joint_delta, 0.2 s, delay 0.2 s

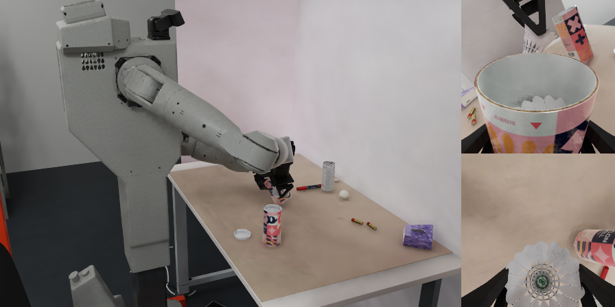R joints -58 -58 86 104 41 32 46, 510 -170 153, 10 33 -94, 6 94 34, 58. L joints 23 15 -30 -56 16 -46 78, 564 -16 110, -14 -99 -5, -86 15 -48, 67. Camera -334 -1689 941, 36 87 -34, 92 -39 0

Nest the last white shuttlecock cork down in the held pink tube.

R428611499492227456728499 L500500500500500500500493
